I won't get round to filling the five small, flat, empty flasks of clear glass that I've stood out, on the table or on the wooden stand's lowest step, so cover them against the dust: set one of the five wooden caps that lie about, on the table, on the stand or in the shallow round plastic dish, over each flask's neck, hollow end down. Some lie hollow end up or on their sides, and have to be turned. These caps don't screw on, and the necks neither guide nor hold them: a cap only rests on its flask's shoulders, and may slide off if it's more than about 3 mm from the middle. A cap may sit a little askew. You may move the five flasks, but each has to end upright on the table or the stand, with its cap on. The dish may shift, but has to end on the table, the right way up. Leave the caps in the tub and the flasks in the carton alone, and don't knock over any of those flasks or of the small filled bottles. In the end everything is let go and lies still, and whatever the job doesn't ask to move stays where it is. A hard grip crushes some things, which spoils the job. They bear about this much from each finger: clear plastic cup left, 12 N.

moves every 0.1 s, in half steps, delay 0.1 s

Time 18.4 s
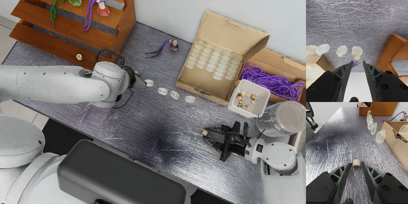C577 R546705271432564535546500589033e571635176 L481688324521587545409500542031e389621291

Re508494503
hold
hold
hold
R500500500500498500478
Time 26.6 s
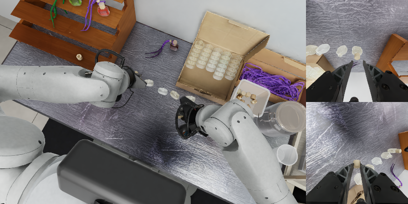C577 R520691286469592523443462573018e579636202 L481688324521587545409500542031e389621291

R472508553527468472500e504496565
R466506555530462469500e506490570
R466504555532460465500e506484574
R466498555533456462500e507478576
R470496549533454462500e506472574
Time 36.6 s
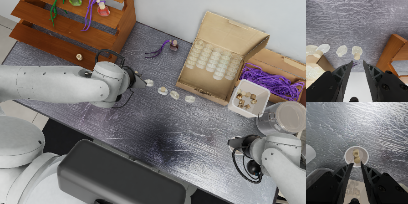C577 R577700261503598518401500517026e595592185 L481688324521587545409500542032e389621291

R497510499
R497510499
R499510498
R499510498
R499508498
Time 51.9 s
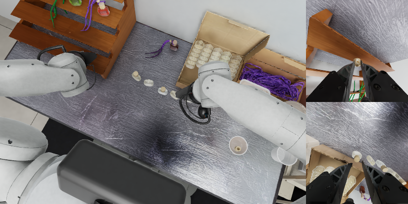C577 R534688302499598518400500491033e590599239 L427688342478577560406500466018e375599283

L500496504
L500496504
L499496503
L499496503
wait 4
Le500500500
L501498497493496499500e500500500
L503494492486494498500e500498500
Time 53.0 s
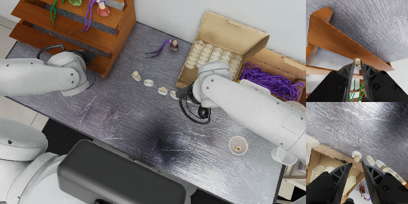C577 R534688302499598518400500491033e590599239 L427687342477578558407499464018e375599283

L507486492482494495500e500494500
L514484487476494491500e497492499
L518478483473494490500e497492499
L524470480475496489500e497492499
L528466480476500487500e497492499
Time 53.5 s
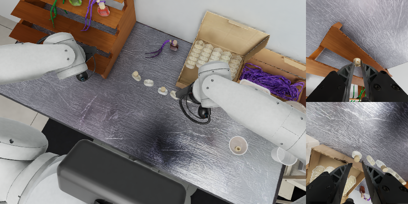C577 R534688302499598518400500491033e590599239 L431682338482591538408498460018e375597283

L530464479478502486500e497492499
L527468478481502487500e499492498
L524474485485504492500e500494500
L514484491491502495500e501498502
L507492501e500500500
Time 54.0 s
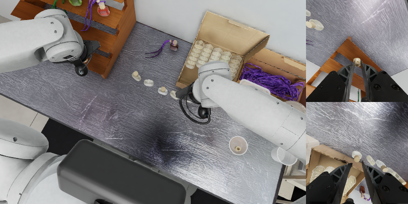C577 R534688302499598518400500491033e590599239 L438675333491597524407501462018e374596283

hold
hold
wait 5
L507506492496502497500e500502500
L528522469486502489500e502518499
L558540440471504476500e505544496
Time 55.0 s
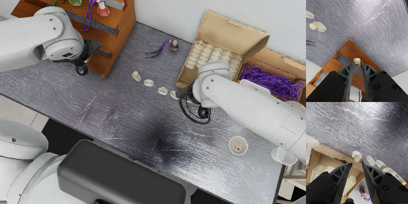C577 R534688302499598518400500491033e590599239 L439676332494597521407502463018e375598282

L588550410456504463500e509568487
L610548385447502452500e513586476
L624532372440498442500e515598460
L629508369435492431500e519602441
L627478384434484425500e521600422
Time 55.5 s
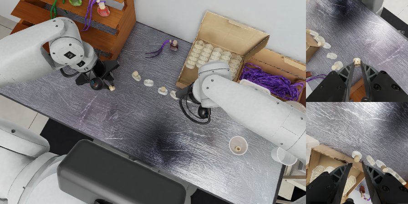C577 R534688302499598518400500491033e590599239 L469684302540588473413527458018e378617274

L612452408437476421500e524592405
L590432443443466421500e526580391
L558426477448458425500e527564384
L525430506455452431500e527546384
L497442526464450442500e526530391
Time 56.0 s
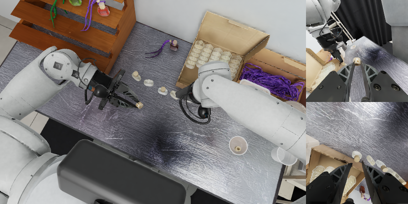C577 R534688302499598518400500491033e590599239 L489666290591521466459546421018e384635251

L476458533473454455500e524516405
L470474531479464468500e520508429
L476488520487478482500e514504458
L489498510495490494500e505500482
L497500504
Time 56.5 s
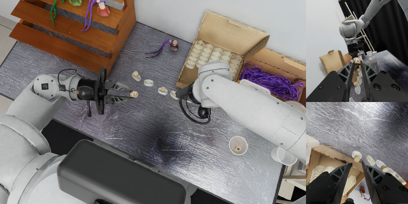C577 R534688302499598518400500491033e590599239 L485659296599493489492538408018e389639235

hold
hold
hold
R484498499501500506500e500504496
R437486492503498525500e504516485
R385466485509496547500e509530467
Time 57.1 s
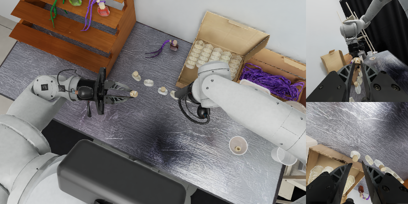C577 R530687302494598518401496490033e590600238 L485659296599493490493538408018e389639235

R354440480513496562500e511540453
R348410476514496568500e510542445
R363390476518496567500e509540443
R391384478519498560500e507532444
R423402476515498546500e505524454
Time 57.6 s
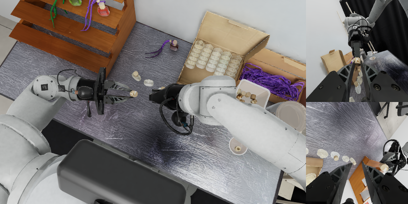C577 R492663296439573530421442481033e592609226 L484659296599493490493538408018e389639235

R457436484510498526500e502514471
R486474493504498509500e501506488
R498494501
hold
hold
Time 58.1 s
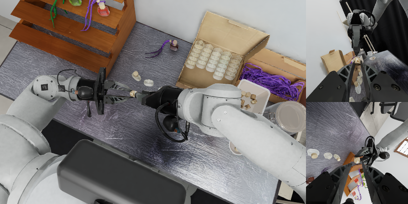C577 R487655294430564532429434477033e592612222 L484659296599493490493538408018e389639235

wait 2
R497506504
R493508503
R490508502
R492508502
R494508501
R494508501
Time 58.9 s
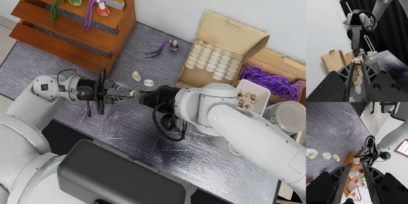C577 R485656295430564532429434477033e592613223 L484659296599493490493538408018e389639235

R495508503
R495508503
R495508503
R494506501
R494506501
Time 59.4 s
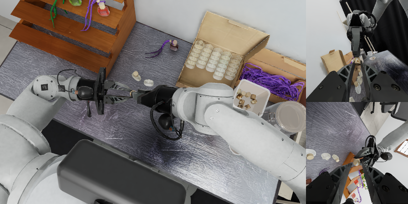C577 R483658296430564532429434477033e591614225 L484659296599493490493538408018e389639235

R496508500
R496508502
R495508503
R495506503
R494508501
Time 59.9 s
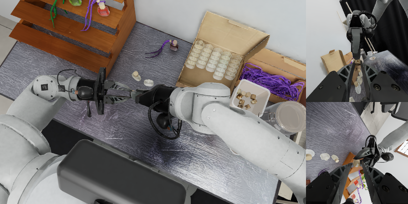C577 R482659296430564532429434477033e590615226 L484659296599493490493538408018e389639235

R496506502
R497504499
hold
hold
hold
R499502498498502501479
